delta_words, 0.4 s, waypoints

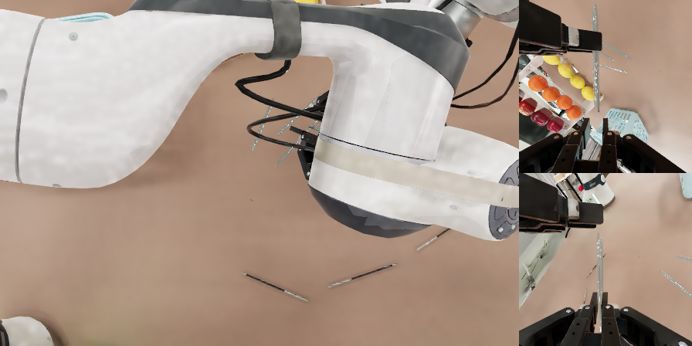R 75 670 348, -55 64 -54, -31 45 84, 8. L -11 599 339, -48 64 60, -40 45 -80, 23. Camera 851, -11 91 40, 99 12 0

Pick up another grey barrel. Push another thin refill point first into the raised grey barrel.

R left 32 up 29 near 1 tipnear 1 close 8 L right 0 tipaway 0 open 2
